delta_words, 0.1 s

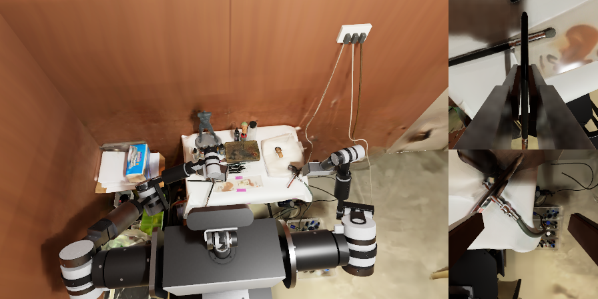R 422 1198 608, -5 97 25, 100 4 7, 74. L -65 1223 588, 1 100 3, 96 0 -29, 6. Camera 1285, -1 84 54, 100 1 0

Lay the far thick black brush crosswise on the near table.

L right 18 down 2 near 13 cw 20 close 2
